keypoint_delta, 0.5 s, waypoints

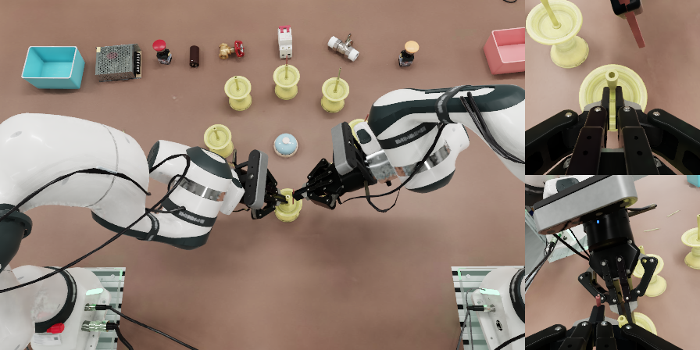R 47 877 250, -83 53 -20, 1 37 93, 3. L 9 955 261, 71 70 -6, -9 1 -100, 7. Camera 1051, -4 95 32, 100 4 0

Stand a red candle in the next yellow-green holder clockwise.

R502499501499499505498496496 L498503499500500505498501490
